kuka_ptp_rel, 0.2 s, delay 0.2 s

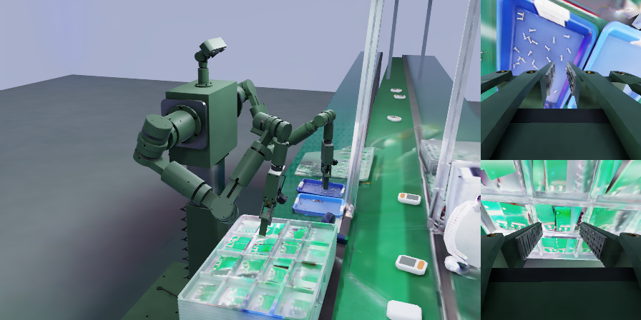R joints 156 -83 54 93 68 -141 -116, 413 -331 186, -15 -1 -99, 6 -100 0, 64. L joints -117 -98 104 -101 1 128 -35, 497 392 59, 1 0 -100, 34 -94 0, 21. Torso joints 188. Base. Head 0 51. Camera 779 -1585 901, -32 88 -34, 94 34 0

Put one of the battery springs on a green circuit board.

R: GRIP(63.2)
L: PTP_REL {A1 -0.14, A2 0.00, A3 -0.02, A4 0.14, A5 -0.06, A6 0.07, A7 0.00}
L: GRIP(13.1)
